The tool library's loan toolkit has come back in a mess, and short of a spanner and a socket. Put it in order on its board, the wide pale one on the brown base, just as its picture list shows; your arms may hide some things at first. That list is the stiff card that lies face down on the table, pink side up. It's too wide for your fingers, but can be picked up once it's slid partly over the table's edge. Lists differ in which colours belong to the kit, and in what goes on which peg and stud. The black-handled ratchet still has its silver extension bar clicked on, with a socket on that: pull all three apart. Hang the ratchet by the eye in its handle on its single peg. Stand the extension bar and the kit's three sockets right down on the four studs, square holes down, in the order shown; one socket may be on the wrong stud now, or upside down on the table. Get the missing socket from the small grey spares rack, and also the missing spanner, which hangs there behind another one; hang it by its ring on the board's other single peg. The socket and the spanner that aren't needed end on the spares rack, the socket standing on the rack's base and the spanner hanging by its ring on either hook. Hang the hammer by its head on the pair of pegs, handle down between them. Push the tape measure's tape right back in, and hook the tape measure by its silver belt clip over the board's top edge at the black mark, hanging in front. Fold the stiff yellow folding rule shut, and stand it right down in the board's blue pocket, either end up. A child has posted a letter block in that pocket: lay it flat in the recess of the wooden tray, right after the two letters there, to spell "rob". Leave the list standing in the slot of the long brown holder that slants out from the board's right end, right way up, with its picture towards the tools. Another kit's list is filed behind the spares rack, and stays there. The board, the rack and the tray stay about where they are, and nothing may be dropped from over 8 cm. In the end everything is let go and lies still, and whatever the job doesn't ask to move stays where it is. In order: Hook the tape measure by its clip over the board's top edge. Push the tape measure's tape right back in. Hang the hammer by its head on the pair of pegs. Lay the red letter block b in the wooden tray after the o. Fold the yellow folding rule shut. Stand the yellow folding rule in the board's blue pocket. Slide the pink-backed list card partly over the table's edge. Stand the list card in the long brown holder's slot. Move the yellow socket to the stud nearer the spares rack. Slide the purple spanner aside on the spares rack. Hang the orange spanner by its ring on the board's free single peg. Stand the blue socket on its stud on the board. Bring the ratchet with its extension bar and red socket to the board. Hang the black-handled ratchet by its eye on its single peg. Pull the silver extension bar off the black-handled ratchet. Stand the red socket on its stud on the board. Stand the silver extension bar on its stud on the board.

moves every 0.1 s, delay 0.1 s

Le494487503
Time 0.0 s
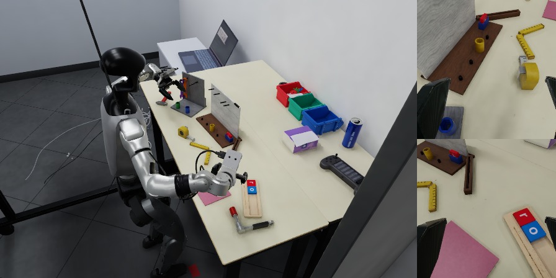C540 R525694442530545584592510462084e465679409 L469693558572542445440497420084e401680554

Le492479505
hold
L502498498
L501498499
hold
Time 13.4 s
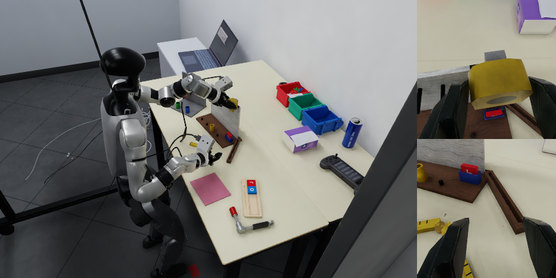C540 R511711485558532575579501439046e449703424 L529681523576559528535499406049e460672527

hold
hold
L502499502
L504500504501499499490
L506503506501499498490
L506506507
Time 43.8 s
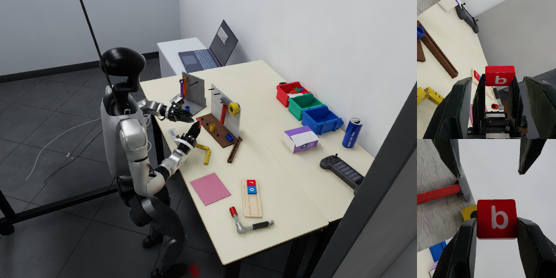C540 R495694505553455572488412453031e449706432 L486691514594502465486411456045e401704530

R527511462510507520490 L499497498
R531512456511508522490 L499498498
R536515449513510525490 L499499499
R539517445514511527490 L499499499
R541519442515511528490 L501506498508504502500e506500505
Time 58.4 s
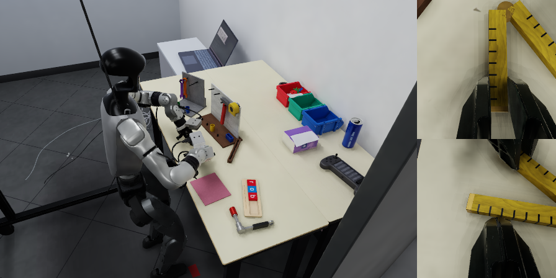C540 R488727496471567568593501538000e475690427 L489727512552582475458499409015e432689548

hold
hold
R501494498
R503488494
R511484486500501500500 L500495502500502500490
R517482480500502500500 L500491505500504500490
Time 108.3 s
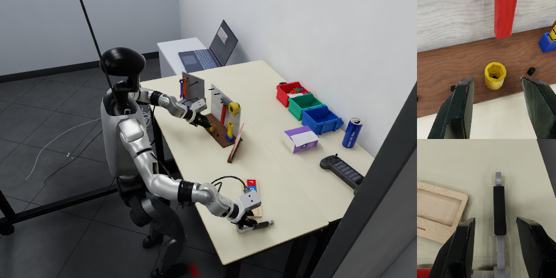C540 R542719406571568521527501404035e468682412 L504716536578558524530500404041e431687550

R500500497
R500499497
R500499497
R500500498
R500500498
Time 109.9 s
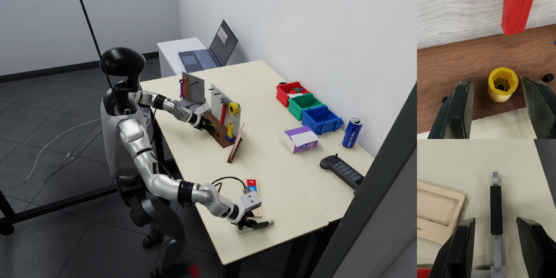C540 R542718406571568520527500404035e468682412 L509723538577559525531499405041e433689547

L501500498501502500460
L501500499501501500473
L500501500501500500479
L500500500501500500479
L500500499500501500479
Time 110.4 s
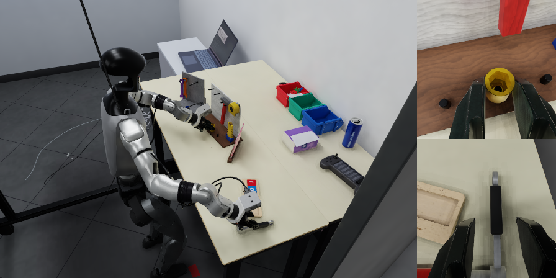C540 R542718406571568520527500404035e468682412 L509723538578559523529499404022e433688547

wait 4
L501497500
L502494501
L502491500
L502488500
L499484503498498499490
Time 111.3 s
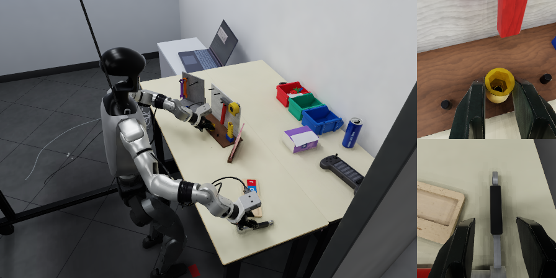C540 R542718406571568520527500404035e468682412 L509722538577559523528501404022e433688548

L496481506498496499490
L489483516498493500490
L483486524498491501490
L480493532498490501490
L479499532497492500490
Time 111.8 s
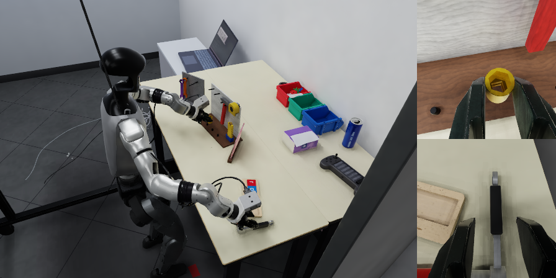C540 R542718406571568520527500404035e468682412 L505716546575559530537501407022e430685551

L482503528497494500490
L485503524497495499490
L490503516497497499490
L492503514498497499490
L497501507498498499490
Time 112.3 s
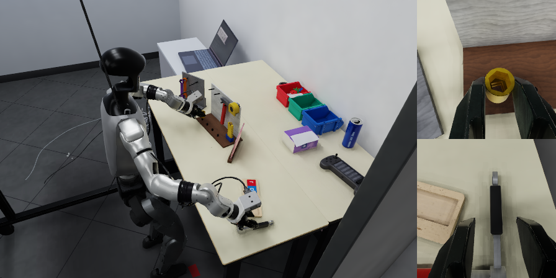C540 R542718406571568520527500404035e468682412 L497718557571561536544501410022e422682555

L499500504
L499500503
L499500502e498505498
L499500502e498505498
L500500502
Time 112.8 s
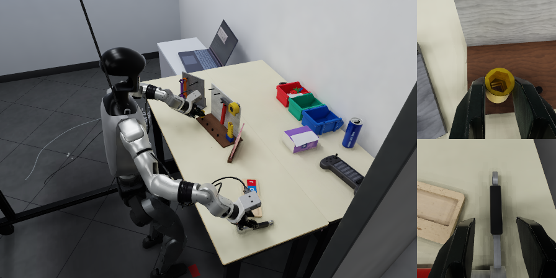C540 R542718406571568520527500404035e468682412 L497718557571561535545499411022e421682555

L500499503
hold
hold
hold
hold
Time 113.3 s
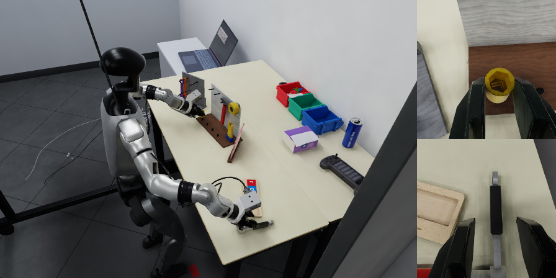C540 R542718406571568520527500404035e468682412 L497718558571561536546499411022e421683554

hold
hold
L499504499501500499490
L497508499502500497490
L499505499502500497490
L501501498
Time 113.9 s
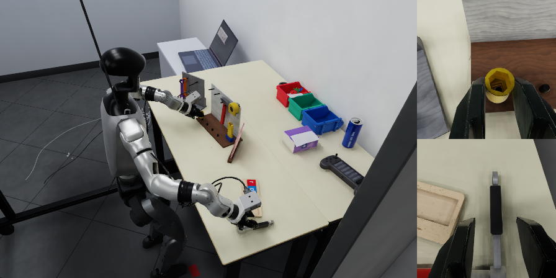C540 R542718406571568520527500404035e468682412 L496720559571560537546500411022e420684554

L502499497
L502501498
L502501498
L501503498
L501505499
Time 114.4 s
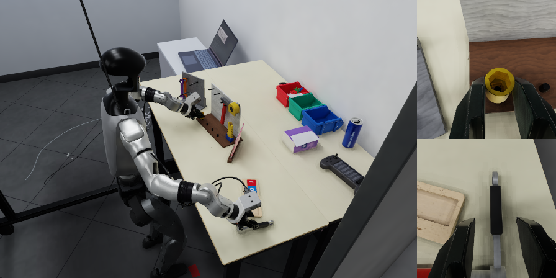C540 R542718406571568520527500404035e468682412 L496720558572558537546500411022e420685554

L501506500
L501507500
L500508500
L500506500
L500503500
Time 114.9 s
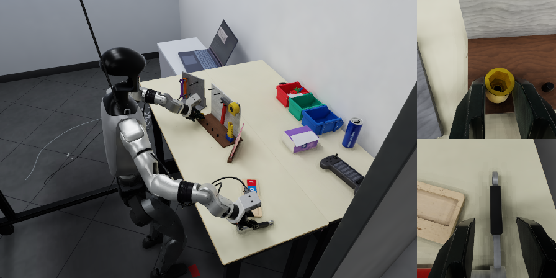C540 R542718406571568520527500404035e468682412 L497723559572558537546500411022e420686553

hold
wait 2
L500501499500500500515
L500501499500500500515
L500500500500500500513
hold
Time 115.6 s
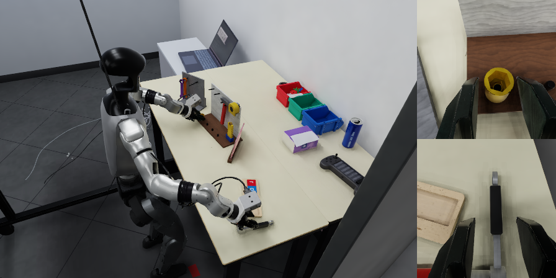C540 R542718406571568520527500404035e468682412 L497723558572558537546500411034e420686553

hold
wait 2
L496495498
L493490496
L487482492
L483477489
